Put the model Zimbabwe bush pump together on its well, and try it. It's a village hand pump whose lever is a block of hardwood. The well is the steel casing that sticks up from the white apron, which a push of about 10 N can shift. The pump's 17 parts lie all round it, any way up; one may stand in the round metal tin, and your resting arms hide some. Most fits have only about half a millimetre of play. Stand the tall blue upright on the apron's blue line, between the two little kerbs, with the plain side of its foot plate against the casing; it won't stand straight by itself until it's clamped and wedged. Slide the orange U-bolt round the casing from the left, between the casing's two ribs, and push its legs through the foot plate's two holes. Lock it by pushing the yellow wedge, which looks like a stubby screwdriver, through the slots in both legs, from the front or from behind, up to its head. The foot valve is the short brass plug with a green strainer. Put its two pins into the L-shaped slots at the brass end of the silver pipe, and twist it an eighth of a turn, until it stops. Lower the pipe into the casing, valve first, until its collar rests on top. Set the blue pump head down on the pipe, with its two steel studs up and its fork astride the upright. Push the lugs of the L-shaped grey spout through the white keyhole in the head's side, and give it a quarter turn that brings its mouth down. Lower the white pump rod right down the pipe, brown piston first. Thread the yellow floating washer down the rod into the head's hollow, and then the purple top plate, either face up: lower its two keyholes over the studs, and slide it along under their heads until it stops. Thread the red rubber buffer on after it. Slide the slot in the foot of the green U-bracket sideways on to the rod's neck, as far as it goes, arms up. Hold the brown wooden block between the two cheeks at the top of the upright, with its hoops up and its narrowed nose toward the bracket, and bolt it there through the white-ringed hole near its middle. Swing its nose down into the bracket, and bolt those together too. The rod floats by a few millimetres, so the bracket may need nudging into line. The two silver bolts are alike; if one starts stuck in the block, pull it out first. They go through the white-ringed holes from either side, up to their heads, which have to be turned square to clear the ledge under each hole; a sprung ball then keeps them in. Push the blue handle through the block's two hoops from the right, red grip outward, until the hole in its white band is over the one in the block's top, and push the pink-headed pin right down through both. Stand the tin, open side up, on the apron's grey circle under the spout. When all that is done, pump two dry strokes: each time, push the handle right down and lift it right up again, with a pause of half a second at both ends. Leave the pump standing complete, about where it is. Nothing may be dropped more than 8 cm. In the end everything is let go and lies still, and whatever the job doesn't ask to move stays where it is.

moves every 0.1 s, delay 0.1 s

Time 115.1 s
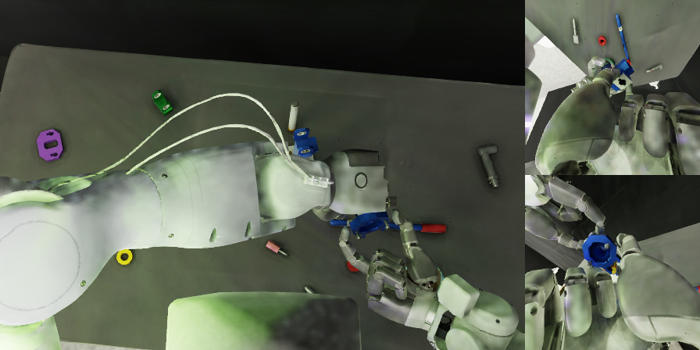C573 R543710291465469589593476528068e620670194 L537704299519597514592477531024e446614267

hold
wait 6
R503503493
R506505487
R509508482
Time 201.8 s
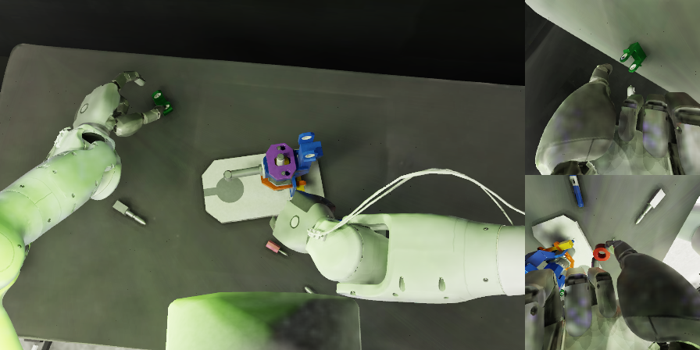C573 R515735294519597515563500422026e593639264 L443746362557571540442501581056e412660267

R456466523
R462467525
R467469527500500501490
R481476526
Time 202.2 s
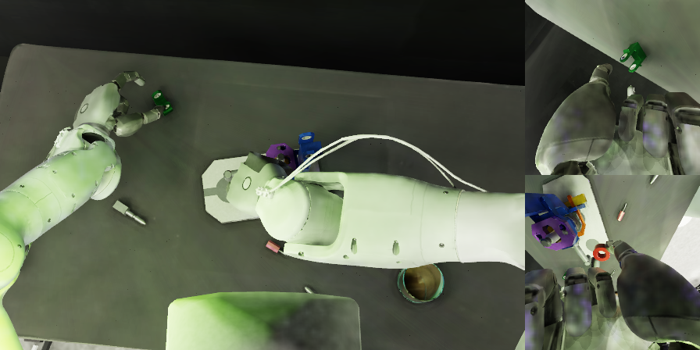C573 R498720306518597515563501422026e581635270 L443746362557571540442501581056e412660267

R493482525
R506489525501501500490
R517494524
R525499521
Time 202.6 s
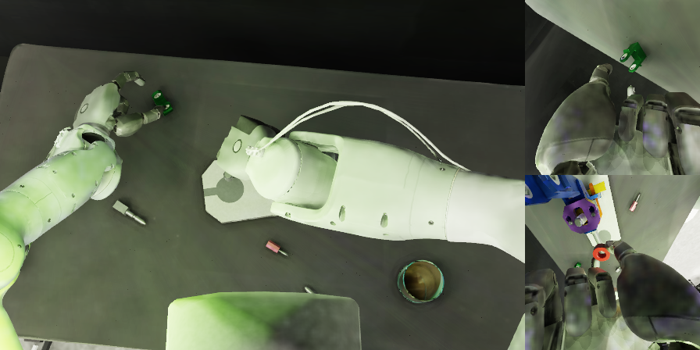C573 R497714317518597516562501422026e578632270 L443746362557571540442501581056e412660267

R529503517
R523504511
R514503506
R506501502
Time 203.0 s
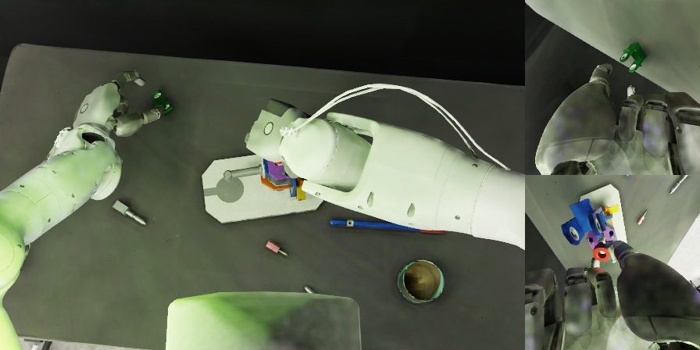C573 R507715323518597516562501422026e584632268 L443746362557571540442501581056e412660267

hold
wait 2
R499501500
R499503500
R499503500501500499490
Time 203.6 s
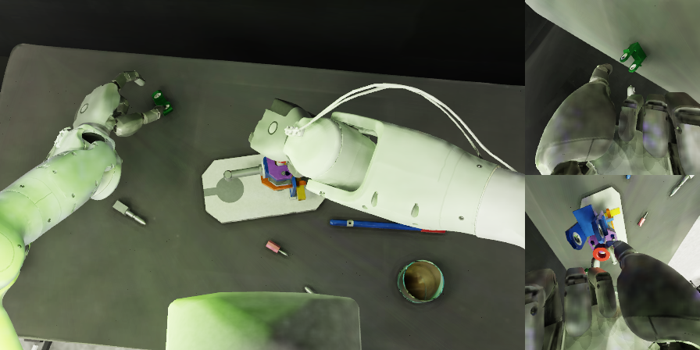C573 R508715323518597516562501422026e584632268 L443746362557571540442501581056e412660267

R499503500
R500503500
R500503500
R500503500
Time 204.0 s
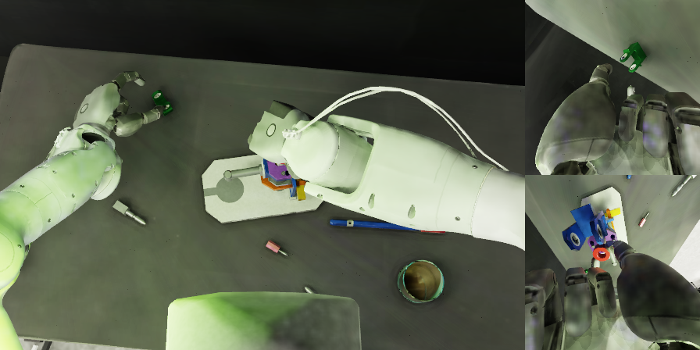C573 R508717323519597517562501422026e584633268 L443746362557571540442501581056e412660267

R500503500
R500502500
R500503500
R500504500
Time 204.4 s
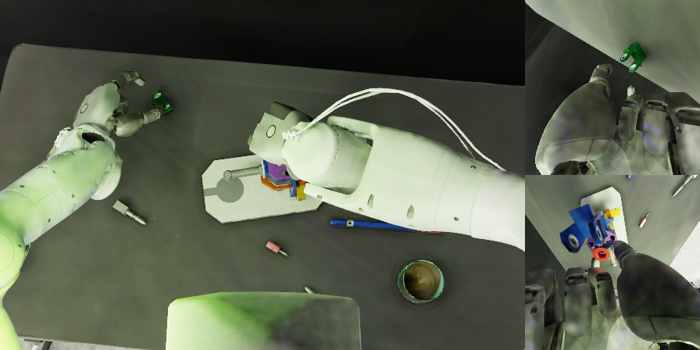C573 R508718323519597517562501422026e584633268 L443746362557571540442501581056e412660267

R500503500
R500503500
R500503500
R500503500
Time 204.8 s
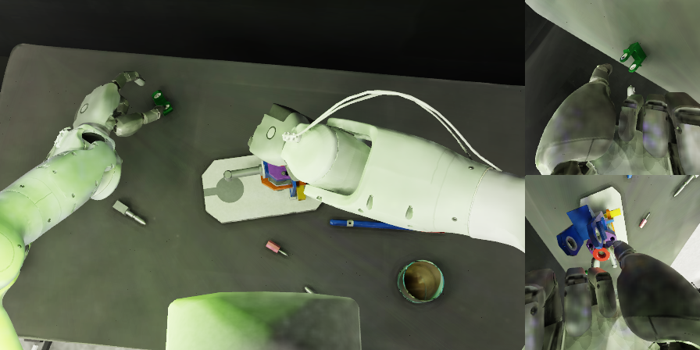C573 R508719323519597517562501422026e583634268 L443746362557571540442501581056e412660267

R500504501
R500504500
R500503500
R500503500
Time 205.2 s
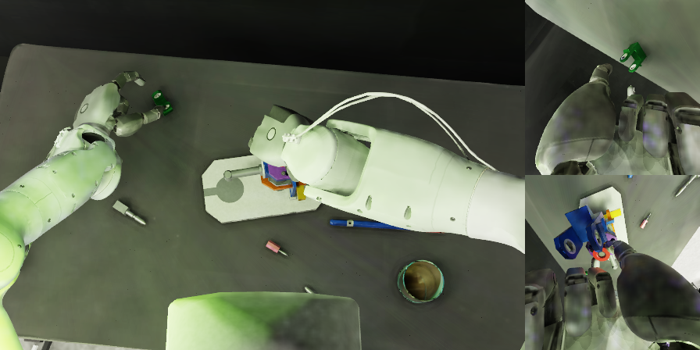C573 R508720323519597517562502422026e583634269 L443746362557571540442501581056e412660267

R499504500
R499504500
R500503500
R500503500
